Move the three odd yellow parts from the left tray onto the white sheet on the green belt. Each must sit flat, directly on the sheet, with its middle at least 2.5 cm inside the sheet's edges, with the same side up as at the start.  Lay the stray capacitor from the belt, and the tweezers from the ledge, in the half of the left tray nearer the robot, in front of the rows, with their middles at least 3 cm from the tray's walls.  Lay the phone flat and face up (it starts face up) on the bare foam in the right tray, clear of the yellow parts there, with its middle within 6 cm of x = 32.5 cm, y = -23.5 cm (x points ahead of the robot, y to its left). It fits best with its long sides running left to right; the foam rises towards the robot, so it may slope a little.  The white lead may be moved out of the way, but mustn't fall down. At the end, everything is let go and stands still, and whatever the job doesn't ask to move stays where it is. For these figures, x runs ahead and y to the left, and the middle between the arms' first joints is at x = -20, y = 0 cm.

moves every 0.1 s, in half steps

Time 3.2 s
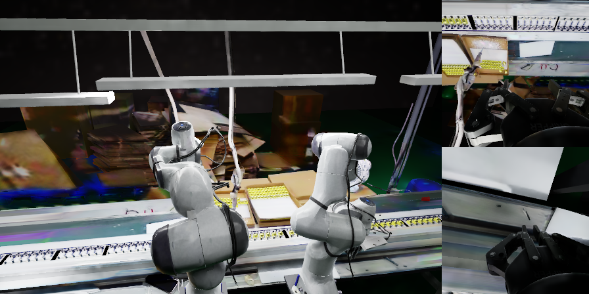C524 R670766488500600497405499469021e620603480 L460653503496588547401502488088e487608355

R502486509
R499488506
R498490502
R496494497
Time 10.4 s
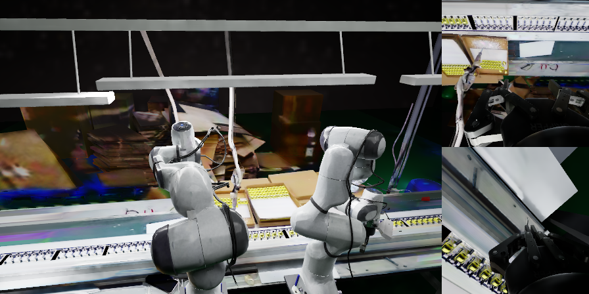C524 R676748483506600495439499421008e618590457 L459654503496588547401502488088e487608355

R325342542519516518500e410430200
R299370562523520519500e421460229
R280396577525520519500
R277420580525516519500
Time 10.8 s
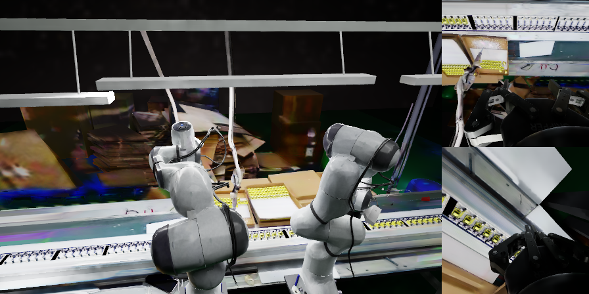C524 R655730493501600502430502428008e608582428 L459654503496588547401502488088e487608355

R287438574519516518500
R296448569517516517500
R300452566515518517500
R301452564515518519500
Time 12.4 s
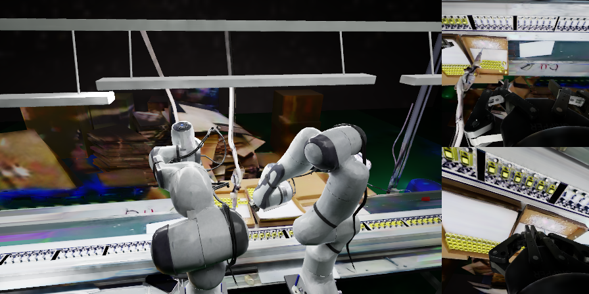C524 R546719525488593533408502460008e589582432 L459654503496588547401502488088e487608355

R414542545499510508500e478516626
R447550545501510506500
R464570548501508504500e520540666
R472594552502506500500e505558678
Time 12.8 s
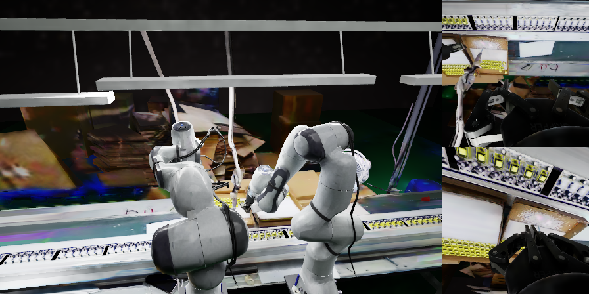C524 R536724530485593533407498463008e587584448 L459654503496588547401502488088e487608355

R483604550504506499500e494564670
R488612551503504496500e483570664
R497614550503504494500e477570652
R504610552503502493500e476570636
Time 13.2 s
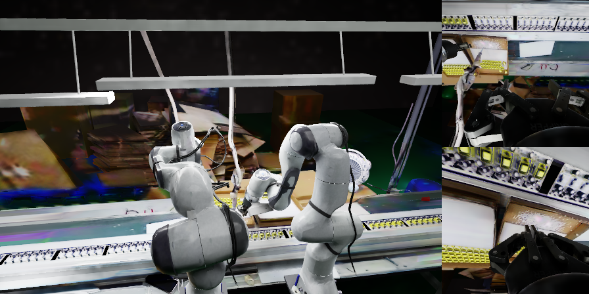C524 R532730531483593532407496463008e588588460 L459654503496588547401502488088e487608355

R509594551503502493500e475560609
R503572547505502493500e479548581
R495544540505502495500
R490518533507500495500
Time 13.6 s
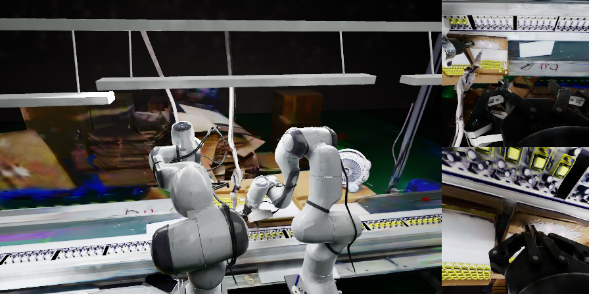C524 R534744534485594531407496464008e587596475 L459654503496588547401502488088e487608355

R491498527509500496500
R494486521509500494500
R497482518509502494500
R497484516509502494500
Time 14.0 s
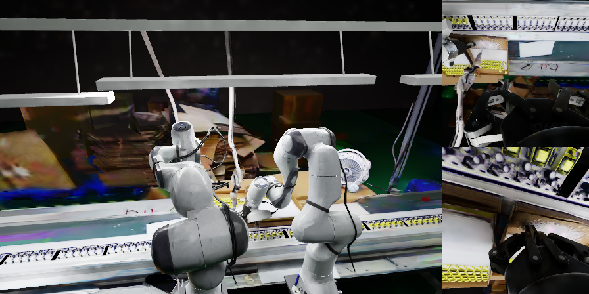C524 R533746536484594530407496464008e586598477 L459654503496588547401502488088e487608355

R499484516509502494500
R499484516509502494500
R500484512507502495500
R500484508507502497500
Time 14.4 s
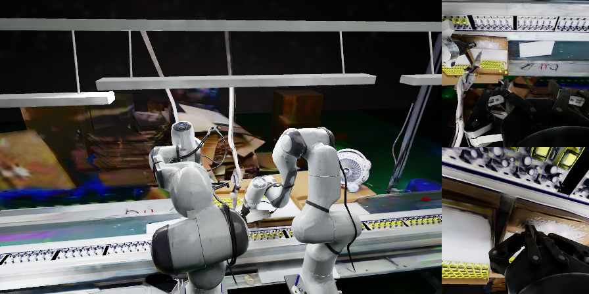C524 R533746537486594532407498464008e586598477 L459654503496588547401502488088e487608355

R505484505
R506488503
R508492500
R507498493
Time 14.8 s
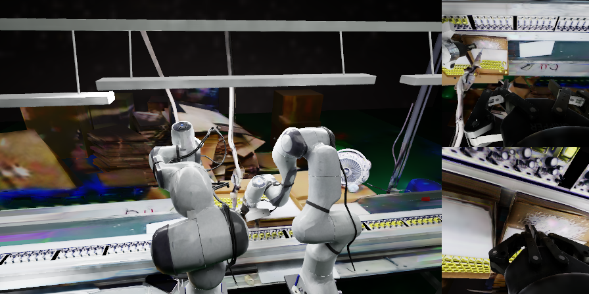C524 R532743539487593535406500465008e585597476 L459654503496588547401502488088e487608355

R506502489
R504504489
R503502493
hold
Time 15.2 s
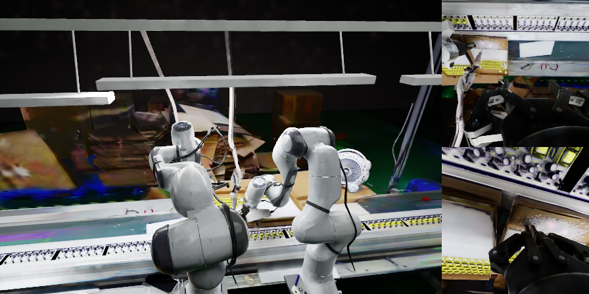C524 R533744538487593534406500465008e585597475 L459654503496588547401502488088e487608355

hold
hold
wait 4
R500502500500500500517
R500502500500500500517
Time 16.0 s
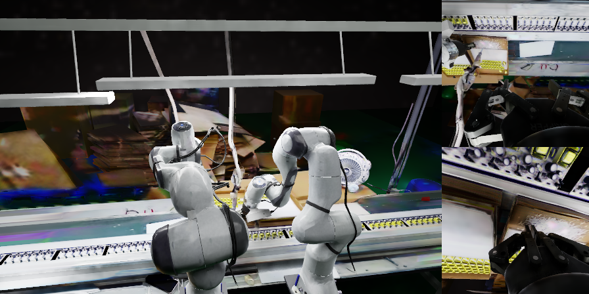C524 R533744538487593535406500465015e585596475 L459654503496588547401502488088e487608355

R500502500500500500516
hold
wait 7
R503482493
R507464487
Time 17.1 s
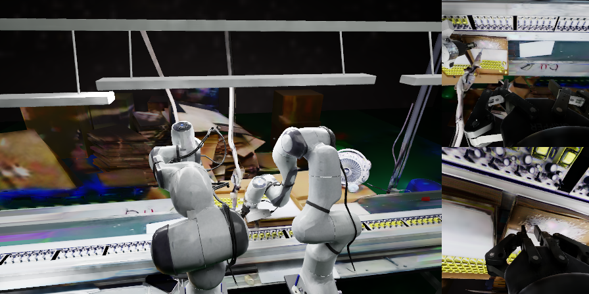C524 R533744538487593535406500465025e585596475 L459654503496588547401502488088e487608355

R516422470
R516424470
R521406463
R525412464
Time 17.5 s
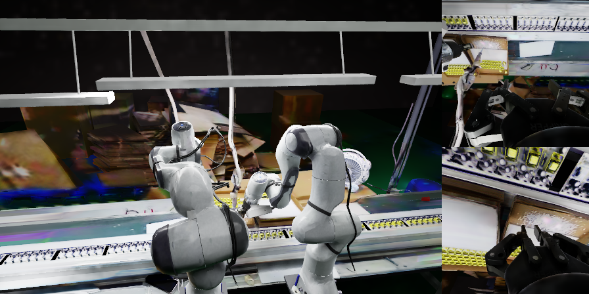C524 R534734534488593534406500466025e587590465 L459654503496588547401502488088e487608355

R533418467
R546426472
R548442481
R575424478
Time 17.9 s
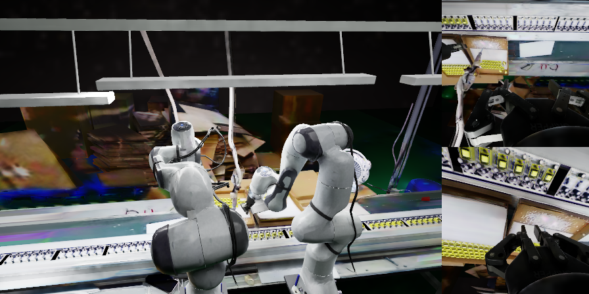C524 R539727531489594533406501466025e588585451 L459654503496588547401502488088e487608355

R609416484504496503500
R635404485503496505500e607480343
R638402481503496507500e625490342
R631408476502496509500e629500345
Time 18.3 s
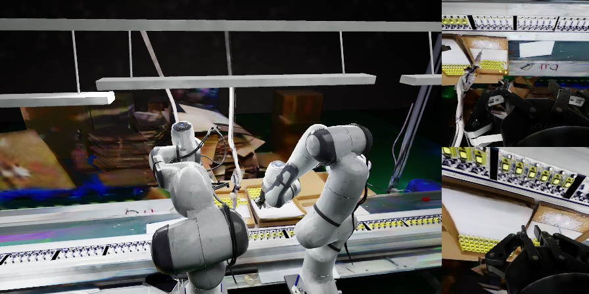C524 R560717531491594534406503467025e597582435 L459654503496588547401502488088e487608355

R593426473502496509500
R557446478502494509500
R523468488503494507500
R506482499501496506500
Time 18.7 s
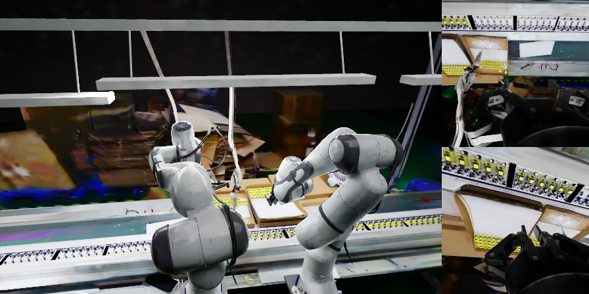C524 R569710527489593534406501466025e608583420 L459654503496588547401502488088e487608355

R501490506
R500492510
R500492510
R500490510
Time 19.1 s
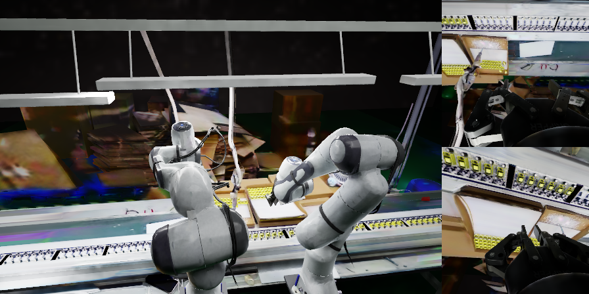C524 R570710527488593534406501466025e609583419 L459654503496588547401502488088e487608355

R498490510
R496490509
R496490509
R497492507
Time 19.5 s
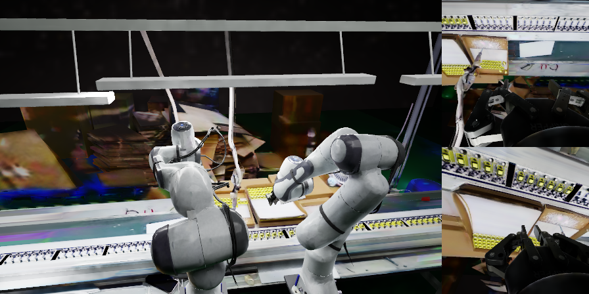C524 R570709528487593534406499465025e610583420 L459654503496588547401502488088e487608355

R499494504
hold
hold
hold
hold
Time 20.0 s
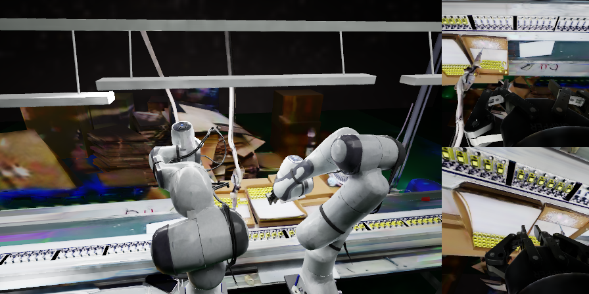C524 R569708528487593534406499465025e610583419 L459654503496588547401502488088e487608355

hold
R518498501 L502510513498508502500
R536496503498502500500 L505522525495516503500
R579490505498506500500 L510548555490536508500
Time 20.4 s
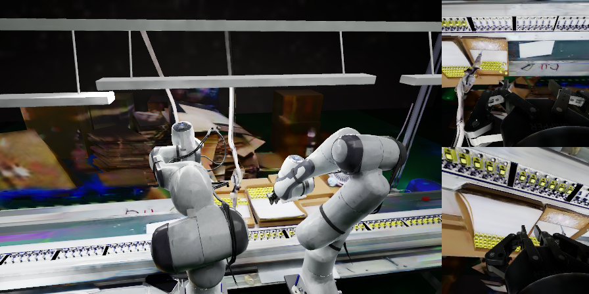C524 R572709528487593533406499465025e611583418 L460655504496588547400500492088e486606357

R613482507496510499500 L517570585486552512500
R647474509496514497500 L520592608481566513500
R667470509496514497500 L521604624477574516500
R675468509497514495500 L518604634476576518500
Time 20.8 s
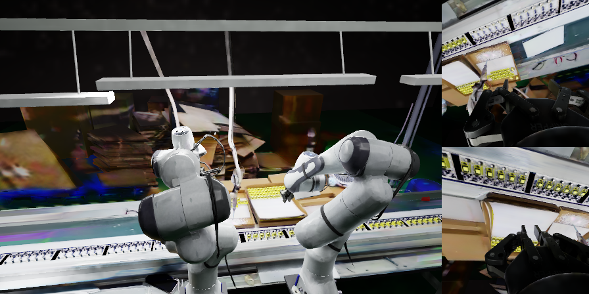C524 R592706530488594531404498471025e615585412 L464668516506591540403495525088e477594373

R677470509497514495500 L513602639476578522500
R677470511497514493500 L510602640476578522500
R679472511495516493500 L510600640475578524500
R681474512496516491500 L512600641477576522500
